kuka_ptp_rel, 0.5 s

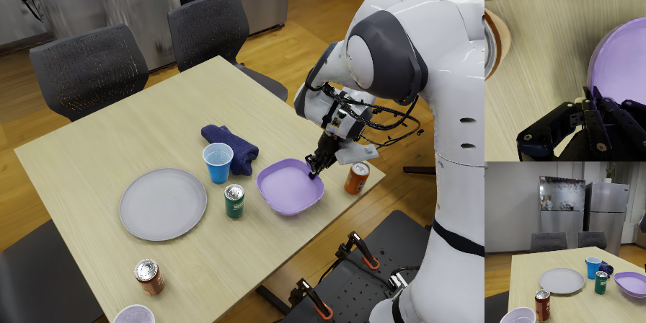R joints -7 31 -21 -132 52 146 -62, 427 -207 62, 7 28 -96, 21 93 29, 6. Camera 79 390 907, 48 -42 -77, -66 -75 0

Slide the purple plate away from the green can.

PTP_REL {A1 -3.47, A2 5.34, A3 -0.61, A4 9.08, A5 -6.23, A6 -5.65, A7 -4.78}
GRIP(0.2)
